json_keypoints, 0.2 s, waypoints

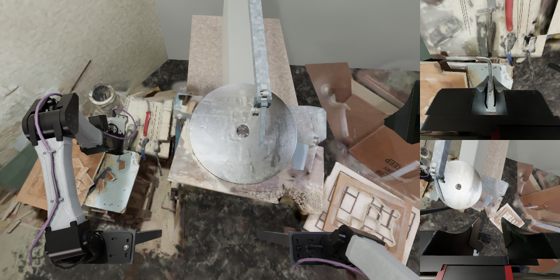R 246 -343 720, 64 17 -75, 26 -97 0, 54. L 358 382 110, 38 -5 -92, -20 -98 -3, 8. Camera 61 16 1135, 31 -1 -95, 1 -100 1
{"right": {"points": [170.1, -363.2, 810.4, 236.9, -307.7, 719.9, 255.7, -378.7, 720.0]}, "left": {"points": [312.6, 388.3, 220.7, 355.3, 368.8, 109.3, 360.7, 396.0, 110.1]}}

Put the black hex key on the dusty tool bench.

{"right": {"points": [169.9, -363.1, 810.5, 236.5, -306.9, 720.1, 255.4, -378.6, 719.8]}, "left": {"points": [408.2, 397.3, 182.9, 446.9, 383.0, 69.8, 448.9, 402.9, 69.7]}}
